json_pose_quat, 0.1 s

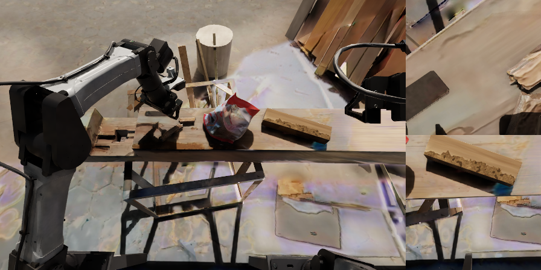R 272 -346 309, 46 0 -89, -2 -100 -1, 98. L 458 99 52, 8 -12 -99, -56 -83 6, 81. Camera 53 -39 585, 50 2 -86, 2 -100 -1
{"right": {"position": [0.272, -0.346, 0.309], "rotation": [0.002, -0.971, 0.011, -0.238], "gripper": 0.098}, "left": {"position": [0.458, 0.099, 0.052], "rotation": [0.048, 0.954, -0.289, 0.056], "gripper": 0.081}}

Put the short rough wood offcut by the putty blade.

{"left": {"position": [0.457, 0.078, 0.082], "rotation": [0.084, 0.898, -0.418, 0.103], "gripper": 0.073}}
